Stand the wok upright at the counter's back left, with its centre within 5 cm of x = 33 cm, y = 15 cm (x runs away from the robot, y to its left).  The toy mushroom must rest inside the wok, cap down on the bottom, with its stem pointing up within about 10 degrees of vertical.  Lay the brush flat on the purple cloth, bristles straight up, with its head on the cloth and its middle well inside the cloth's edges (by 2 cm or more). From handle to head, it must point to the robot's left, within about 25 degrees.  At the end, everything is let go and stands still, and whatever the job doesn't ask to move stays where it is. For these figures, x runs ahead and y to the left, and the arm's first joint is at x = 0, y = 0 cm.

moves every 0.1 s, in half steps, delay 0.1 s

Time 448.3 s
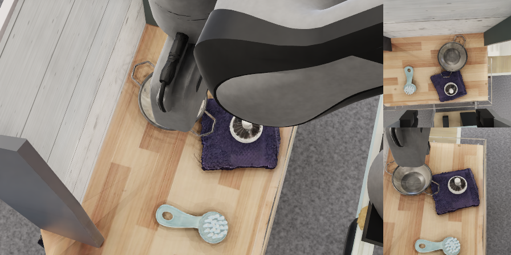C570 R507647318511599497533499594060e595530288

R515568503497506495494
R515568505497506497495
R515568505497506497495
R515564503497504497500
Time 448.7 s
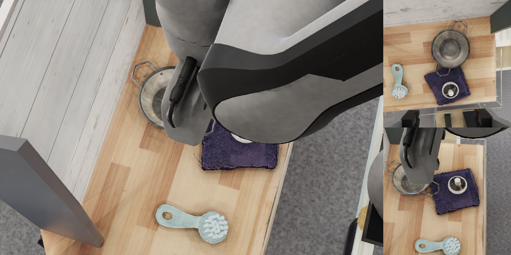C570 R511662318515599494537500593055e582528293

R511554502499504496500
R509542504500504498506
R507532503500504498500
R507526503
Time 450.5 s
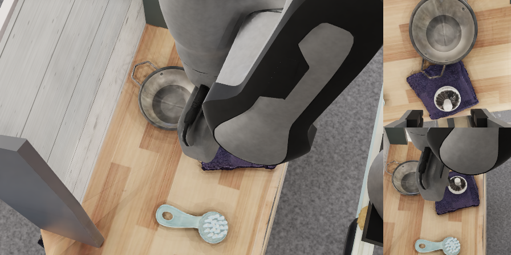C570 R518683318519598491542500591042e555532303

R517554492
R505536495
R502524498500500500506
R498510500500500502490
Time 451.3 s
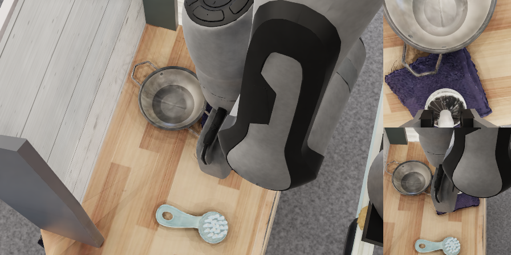C570 R521692317518598492542500591019e543537307

R500500498500500500494
R500500498500500500492
R500500498500500500494
R500500500500500500495
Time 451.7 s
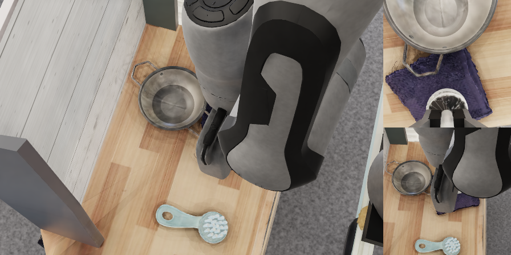C570 R521692317518598492542500591010e543537307

R500500500500500500495
R500500500500500500495
R494478501500500498505
R491456504
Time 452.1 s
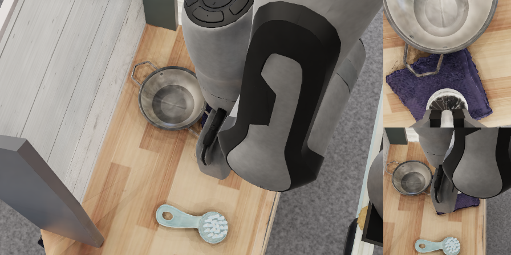C570 R521692317518598492542500591010e544536307

R468446513
R455456520
R469482517
R491496506
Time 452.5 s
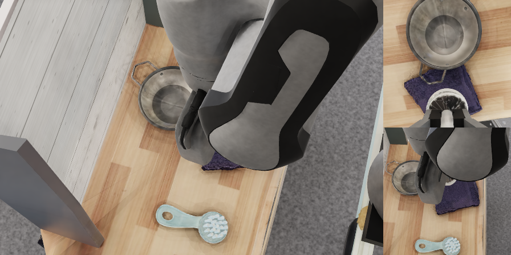C570 R514683319518598492542500591010e554532303

R506502499
hold
hold
hold
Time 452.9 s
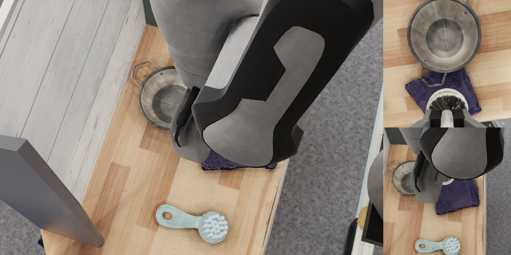C570 R514683319518598492542500591010e554532303

hold
hold
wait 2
R472504512505500511500
R444508525508500519500
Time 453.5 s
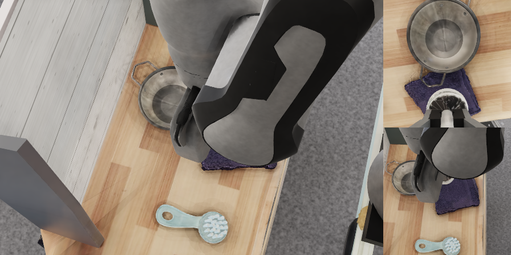C570 R513683320517598492542500591010e553532304

R459510518505500513500
R466518514504500509500
R460518515505500513500
R456524516505500513500
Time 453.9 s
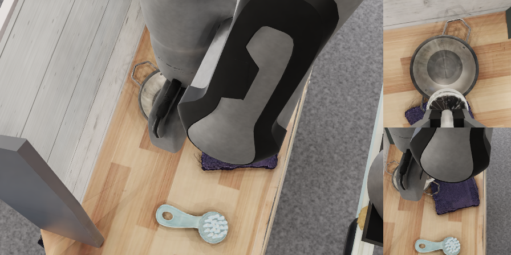C570 R504685324507600497542500591010e547534305

R468522513504500509500
R477510509504500507500
R489514505
R494518501
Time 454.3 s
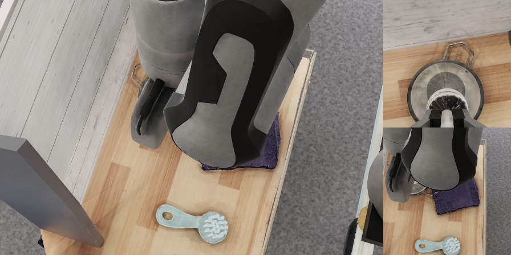C570 R497689327500600500542500591010e540539308

R496520501
R496516501
R496514501
R496516501
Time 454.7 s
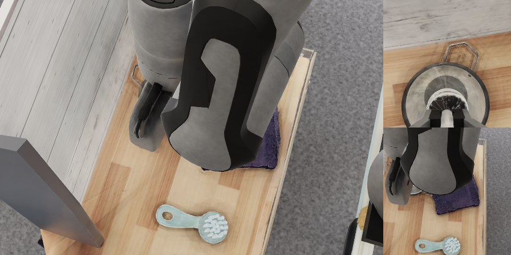C570 R497692327501600500542499591010e536541309

R496514501
R498508500500500500522
R500504500498500500522
R500502498498500500514
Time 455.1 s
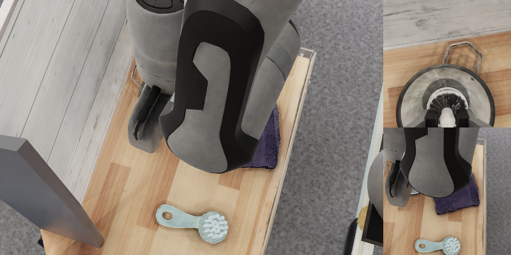C570 R496694327501600500542499591026e534542311

hold
hold
hold
hold
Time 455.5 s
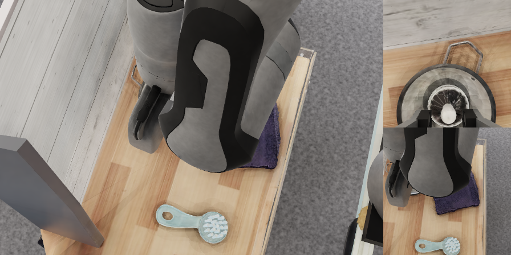C570 R496694327501600500542500591030e534542311

hold
R500472498500496502500
R501442496500492502500
R507442466500492500506
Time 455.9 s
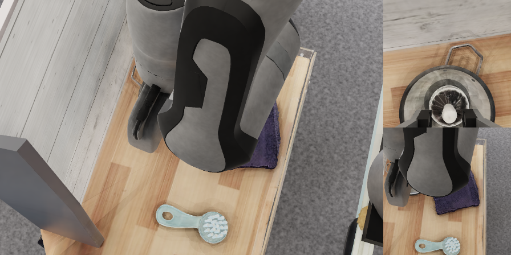C570 R496691327500600500540500592030e536541310

R513464440502492498506
R511488430502492500500
R508492435500496500506
R511494438500496500506
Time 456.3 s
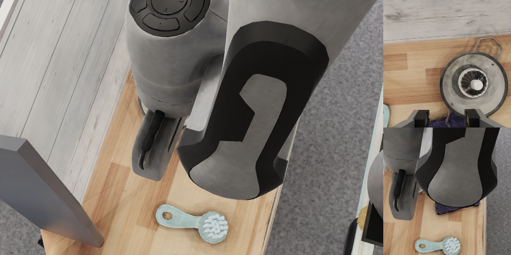C570 R497685315500600500534500594036e544535302

R511502430
R506502455
R507500459500498502505
R506500455500496500505
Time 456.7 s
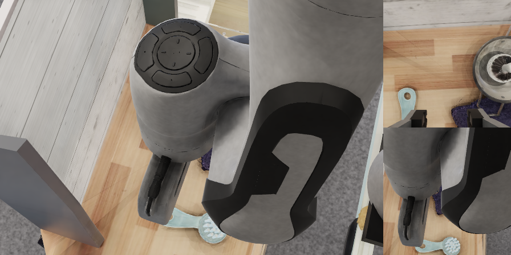C570 R499685303500600500532500595040e545535297

R508500437
R507498449500498500500
R505498468
R506498474
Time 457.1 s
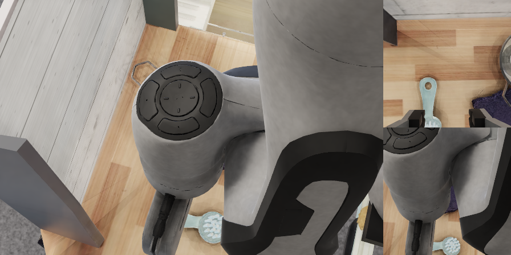C570 R500685293501600500530500596043e545535293

R505500476500498502500
R504500481
R503500487
R503500487
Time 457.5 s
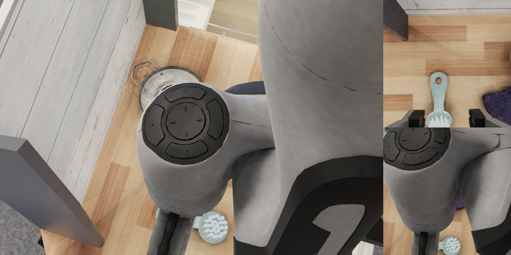C570 R500685289500600500529500596043e545535291

R503500485
R503500485
R502500489
hold
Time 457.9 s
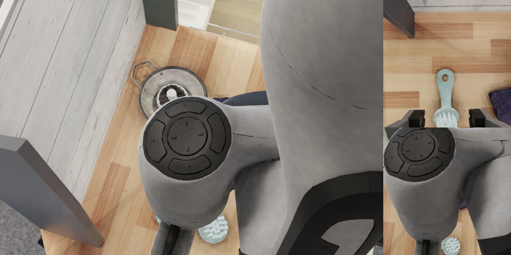C570 R501685286500600500528500596043e545535290

hold
hold
hold
hold
R502528500500498500500
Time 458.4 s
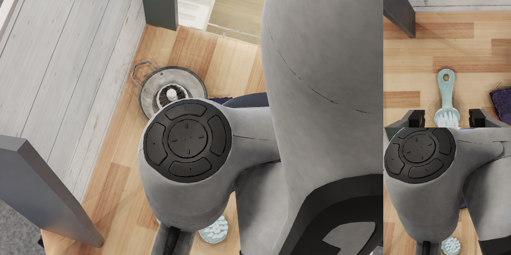C570 R501685285500600500529500596043e544535290

R502554500
R500570500500498500496
R496560501
R496536499
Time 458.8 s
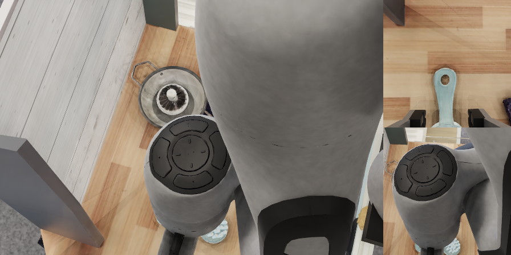C570 R501696285500600501528499596039e532542288

R498524498
R498510498500498500490
R500504498500498500495
R500498498500500500490
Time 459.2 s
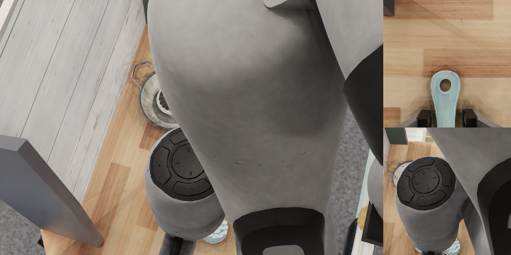C570 R501700285500600501527499596028e525547288

R500498500500500500490
R500498500500500500495
R500498500500500500491
R500498500500500500495
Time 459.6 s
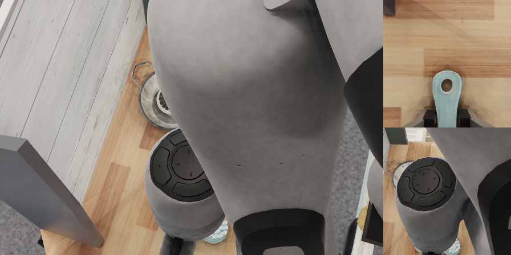C570 R501700285500600501527499596020e525547288

R500498500500500500495
R500482502500502500495
R500464502500504500505
R506454509500514500500
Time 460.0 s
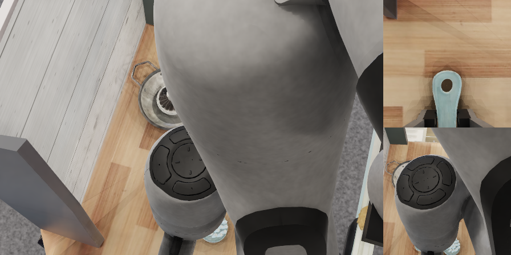C570 R501697286500600501528499596019e529544288

R511458514500524498500
R512472516500524498500
R507478513498520500500
R503490503498510500500
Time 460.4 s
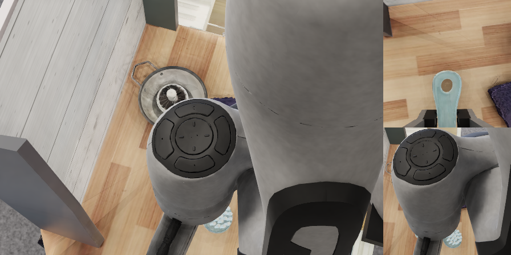C570 R502690289500600500544500590019e538538290

hold
hold
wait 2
R504502507502510500500
R507502515502520500500
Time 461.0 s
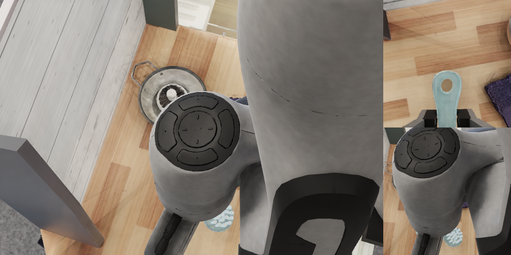C570 R503689289501600500546500589019e540537291

R511500522502528500500
R514500526500532500500
R515498529500534498500
R515496529502534498500
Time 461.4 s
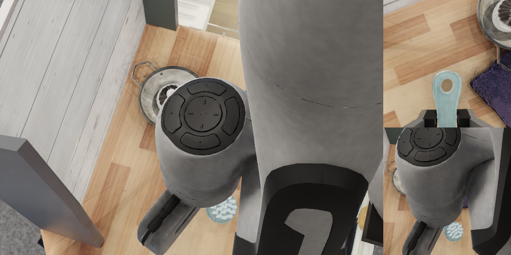C570 R505690294502600501564499576019e540537292

R514496526502534498500
R516498525502534500500
R517498529502534500500
R514498527502534500500
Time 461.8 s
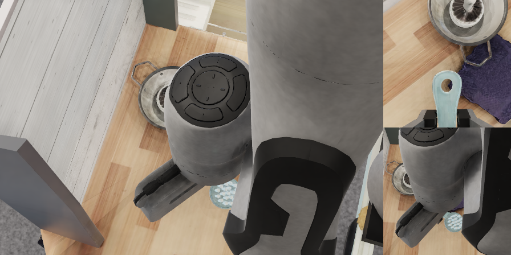C570 R508690300503600501582497557019e541537294

R514496526500534498500
R514496527500534498500
R515496529500534498500
R516498525502534498500
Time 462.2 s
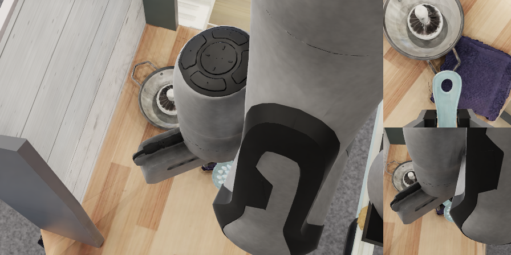C570 R511689306505600500595495530019e542536296

R514498526502534498500
R514498527502534500500
R514500527500536500500
R516502527500534498500
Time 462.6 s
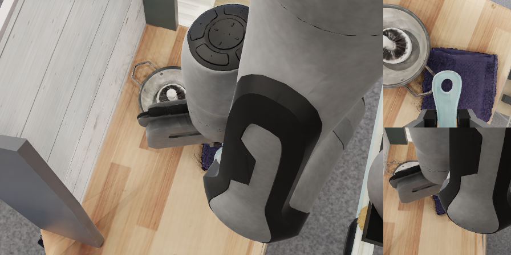C570 R514689311506600500600494507019e542536298

R518510525502532498500e482510510
R516518515502528498500e471516515
R511520512502518500500
R506518509500510502500
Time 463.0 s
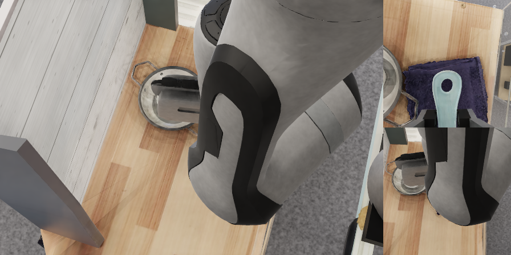C570 R518692316508600499598492484019e539538301

R505514505500506502500
R504514499
R504514501500504500500
R504514501
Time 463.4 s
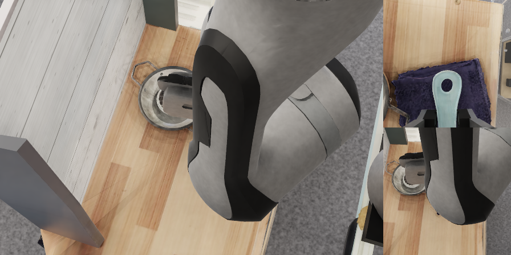C570 R519695316507600498598493480019e535541307

R505514503500504500500
R502510502
R500504500502500500514
R500502500502500500513
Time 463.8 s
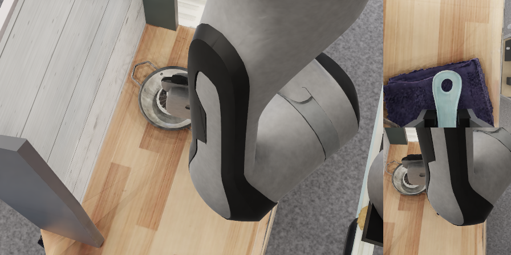C570 R520697317507600498597492478021e533543311

R500502500500500500510e493506506
Re496506509
hold
hold
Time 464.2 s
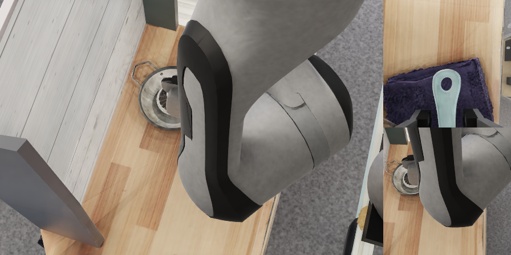C570 R520697317507600498597492478030e532544311

hold
hold
hold
hold
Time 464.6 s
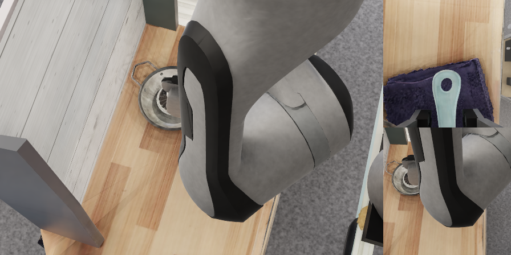C570 R520697317508600498597492478030e532544311

hold
hold
hold
hold
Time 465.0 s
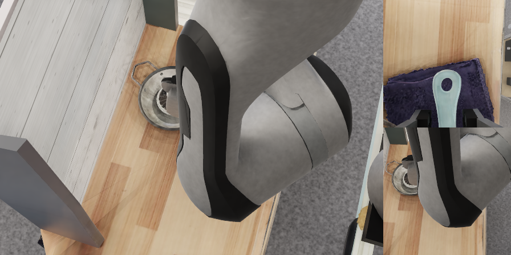C570 R520697317508600498597492478030e532544310

hold
R496478501499492496500
R490456502496486491500
R478446495494474493507e570446394
R478450493495464495507e571456435
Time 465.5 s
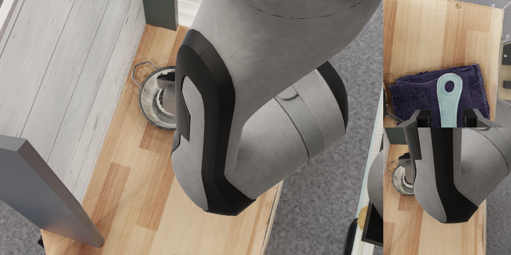C570 R517692317510599498599490487033e537539302

R484464502498460498509e553472473
R480472502496462501505
R484482500497466503508
R486488501499466504505
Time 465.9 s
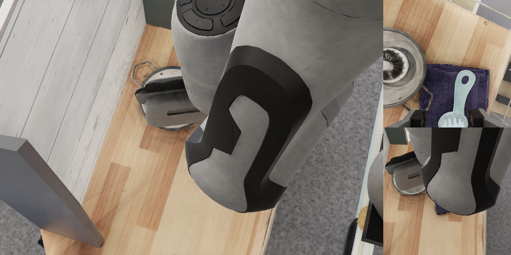C570 R513687317510599499598490516042e545535295

R482490500499466506509
R481490498499466506506
R481490498497466507508
R483490498497468507505
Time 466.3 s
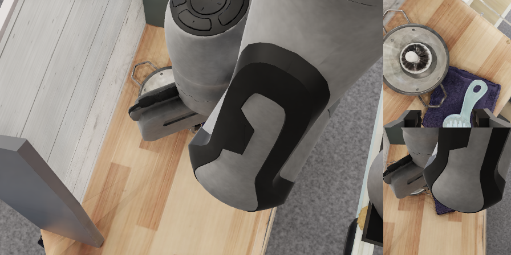C570 R510685317506600501592494538051e547534296

R491492498498482502500
R493494497498484502506
R491494496498478502506
R488492501499478504500
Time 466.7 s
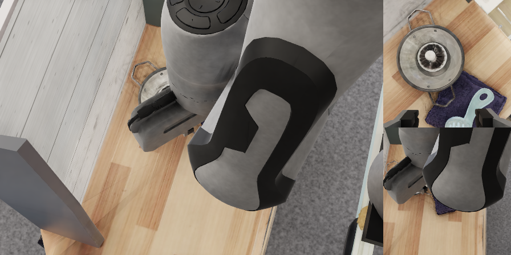C570 R507684317503600501584497554057e548534297

R487492499499478504500
R487492497499476504500
R493494497498486502500
R498496500
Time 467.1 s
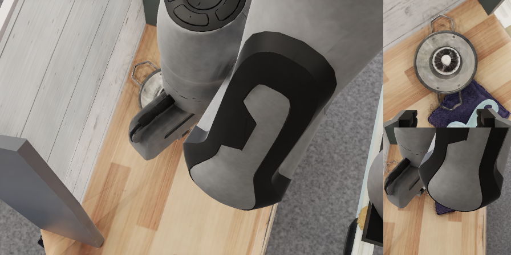C570 R504683317500600501575499567059e548533298

hold
hold
hold
hold
hold
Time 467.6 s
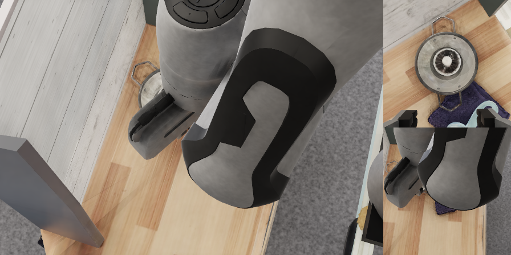C570 R504683317500600500574499567059e549533298

hold
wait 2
R502524500
R502550500500498500500
R500566502
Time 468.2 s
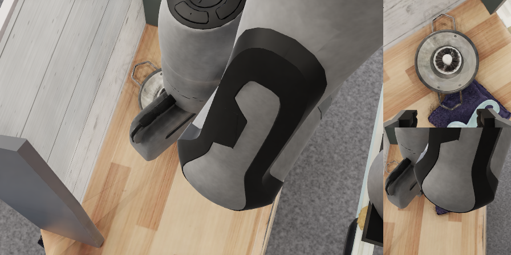C570 R505685317500600500574500567059e546535299

R496560501
R496536501
R498524498
R496512499500498500495
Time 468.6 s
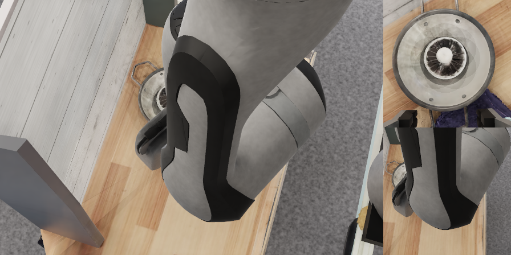C570 R505695317501600500574500568059e533542307

R498506498500500500495
R498502502500500500490
R498502502500500500490
R498502500500500500495
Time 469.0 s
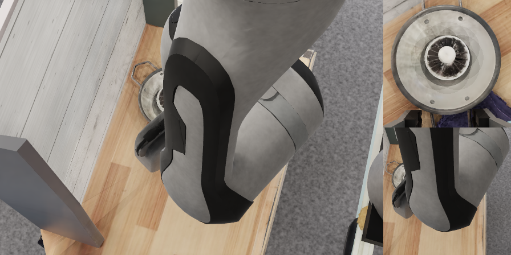C570 R505696317501600500573500568044e531543307

R498502500500500500490
R500502500500500500490
R500502500500500500490
R500502500500500500495
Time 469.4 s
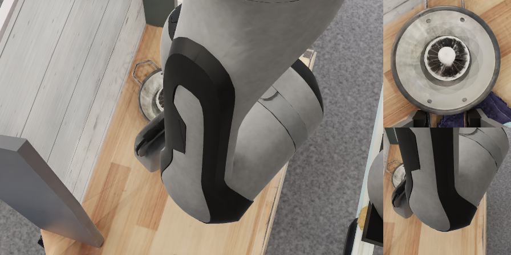C570 R505696317500600500573500568036e531543307

R500502500500500500495
R502482498500498500495
R501464496500496500505
R504450481500488500500
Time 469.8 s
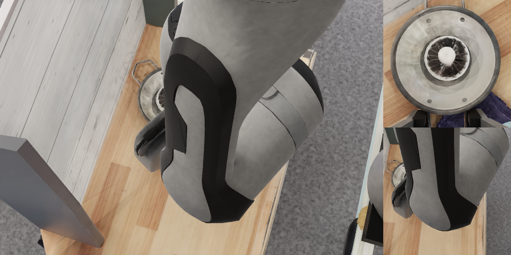C570 R505694317500600500572500569036e534542305

R507454470500484500500
R508478480500490500500
R503492497
R499500506
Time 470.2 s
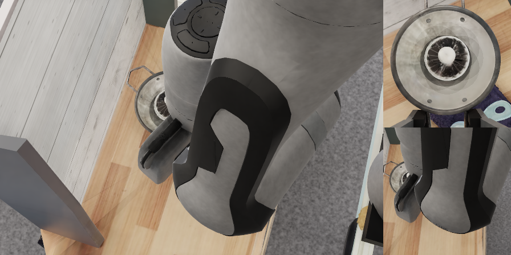C570 R506688313500600500567500574036e541536299

hold
hold
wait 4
R500498484500492500500
R501500469500482500500
